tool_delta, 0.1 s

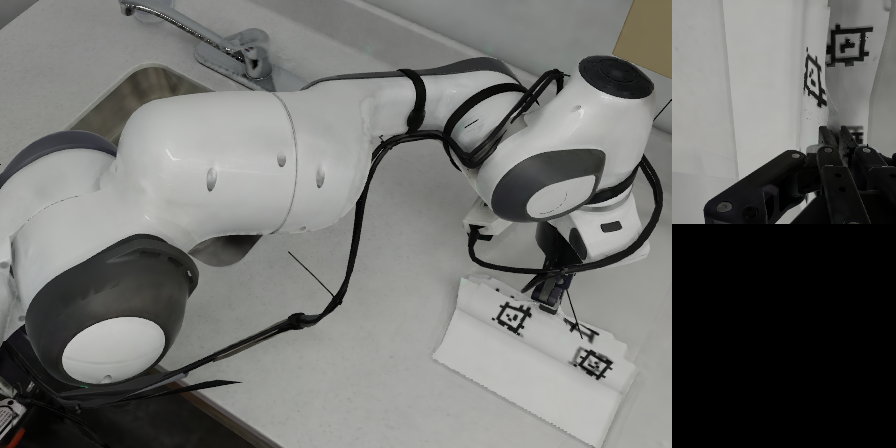R 262 837 444, 3 99 -14, 51 10 85, 9. Camera 926, 0 83 55, 100 0 0

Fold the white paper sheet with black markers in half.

R496503494503500501531
